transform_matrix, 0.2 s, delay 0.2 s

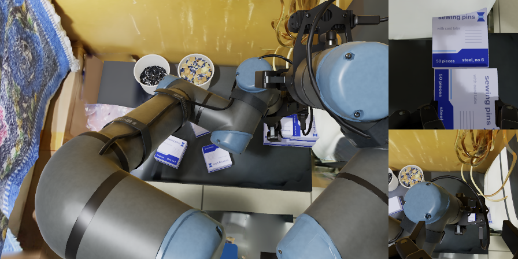R 371 -143 442, 46 0 -89, 4 -100 2, 88. L 411 -183 86, 0 -34 -94, -100 -1 1, 55. Camera 69 -3 1028, 32 5 -95, 8 -100 -3
right matrix: 0.889 0.045 0.456 0.371 0.049 -0.999 0.002 -0.143 0.455 0.021 -0.890 0.442; gripper: 0.088
left matrix: 0.009 -1.000 -0.003 0.411 -0.940 -0.008 -0.340 -0.183 0.340 0.006 -0.940 0.086; gripper: 0.055

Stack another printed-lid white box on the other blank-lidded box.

left matrix: 0.010 -1.000 -0.002 0.413 -0.940 -0.009 -0.340 -0.186 0.340 0.006 -0.940 0.076; gripper: 0.015
